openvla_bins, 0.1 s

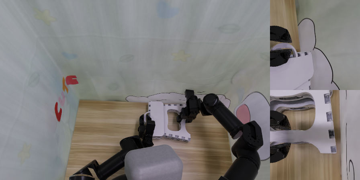R 308 205 1245, -2 49 87, 100 6 -1, 33. L 63 165 1218, 1 -56 83, 99 14 8, 15. Camera 1276, -1 -43 -90

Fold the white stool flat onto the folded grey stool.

128 128 128 128 128 128 0 128 128 128 128 128 128 0
